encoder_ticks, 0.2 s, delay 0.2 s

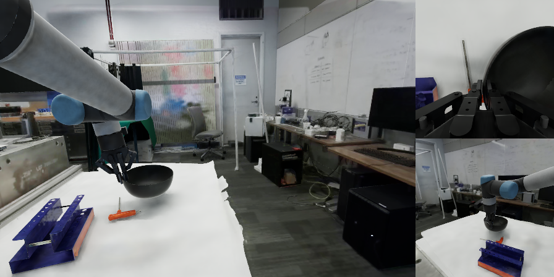R joints -179 -54 73 -112 -98 -19, 731 111 106, 5 -13 -99, 34 -93 14, 6. Camera 110 -224 367, 97 7 -21, 6 -100 -4
9,1435,2877,777,937,1828,6

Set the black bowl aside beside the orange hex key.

14,1512,2809,769,936,1833,0
